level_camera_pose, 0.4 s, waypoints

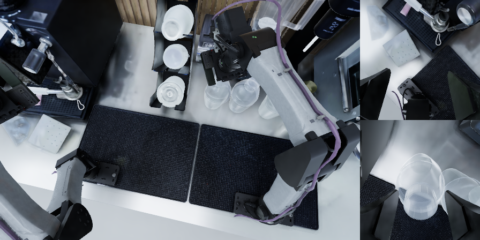R 134 566 335, -11 92 38, 96 0 29, 70. L -415 442 191, -40 69 60, 83 0 55, 87. Camera 740, 0 95 32, 100 0 0
R534642334489592538596500529070 L396611298460569560583500555087

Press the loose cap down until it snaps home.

R533639333488591540596500529070
